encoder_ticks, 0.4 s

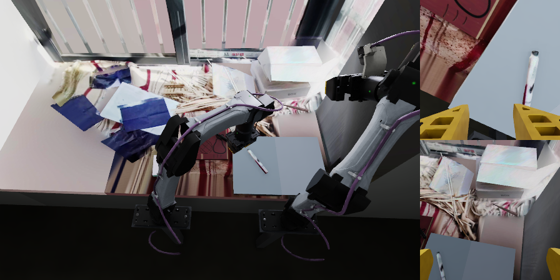R joints -35 82 118 -85 -35 -33, 286 -313 422, 76 16 -62, 20 -98 -1, 89. L joints -50 110 98 -78 0 -85, 233 -47 140, -1 1 -100, 57 -82 -1, 32. Camera -198 45 907, 51 2 -86, 4 -100 0
1652,2983,3394,1076,1652,1673,89,1481,3304,3159,1164,2051,1086,32

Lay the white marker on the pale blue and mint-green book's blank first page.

done
